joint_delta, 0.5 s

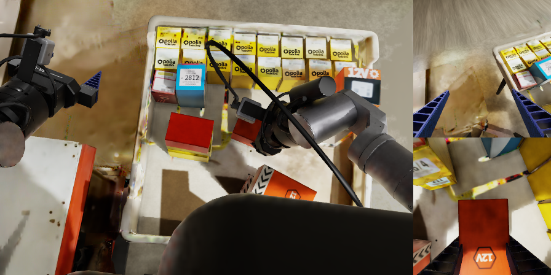R joints -49 -26 64 -58 -68 43 -130, 387 -60 50, 12 40 -91, 96 -28 0, 56. L joints 4 23 15 -108 46 51 118, 432 327 237, 78 -20 -60, -26 -96 -3, 103. Camera 129 29 1014, 23 3 -97, 11 -99 0

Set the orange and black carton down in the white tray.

R500507500514495494489468
